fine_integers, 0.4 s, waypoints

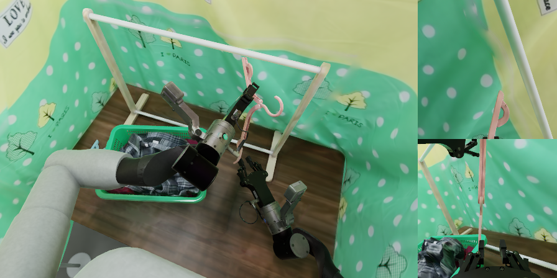R 428 -40 183, 74 66 12, 65 -68 -32, 23. L 536 3 370, 97 -21 -10, 1 -39 92, 10. Camera 126 -18 844, 46 14 -88, 30 -96 0
42764,-4043,18314,-16653,-3304,-16538,2344,53613,333,36988,16347,8639,12848,1003

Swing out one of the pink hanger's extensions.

43353,-3855,18750,-16373,-3286,-17022,2444,53662,296,36911,16042,8677,12673,0
